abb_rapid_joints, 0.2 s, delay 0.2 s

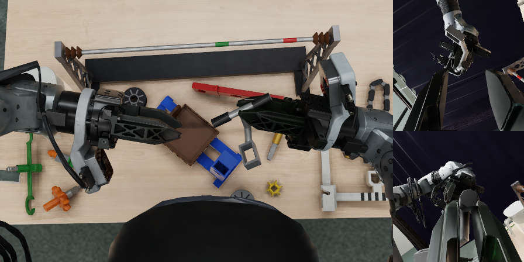R joints -22 -32 1 -10 67 41 64, 227 -36 321, 11 96 27, 77 9 -63, 10. L joints -60 79 -55 -6 72 -49 53, 207 50 308, -11 -99 -12, 48 5 -88, 36. Camera 109 20 821, 18 0 -98, 2 -100 0
T_ROB_R: MoveAbsJ [-22.3,-32.5,1.5,-9.8,67.0,40.8,64.5], vmax, fine, tool0;
T_ROB_R: g_MoveTo 10.3;
T_ROB_L: MoveAbsJ [-59.9,79.2,-54.8,-5.7,71.9,-49.0,53.0], vmax, fine, tool0;
T_ROB_L: g_MoveTo 35.8;

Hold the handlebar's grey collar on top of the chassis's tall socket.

T_ROB_R: MoveAbsJ [-22.3,-32.5,1.5,-9.4,67.4,41.0,65.4], vmax, fine, tool0;
T_ROB_R: g_MoveTo 0.0;
T_ROB_L: MoveAbsJ [-62.3,71.1,-52.1,-1.1,79.4,-51.1,57.4], vmax, fine, tool0;
T_ROB_L: g_MoveTo 36.8;
